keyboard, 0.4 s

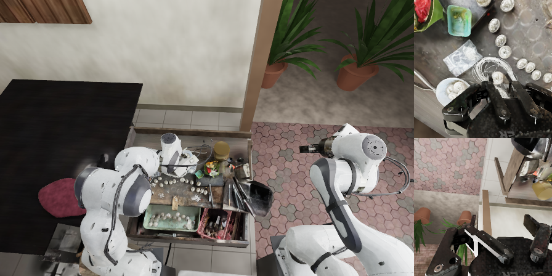R 426 834 474, -5 87 49, -100 -1 -8, 88. L -189 1191 545, 0 100 0, -70 1 -71, 27. Camera 1240, -2 84 54, 100 2 0

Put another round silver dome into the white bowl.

L> d19 r1 w43 x10
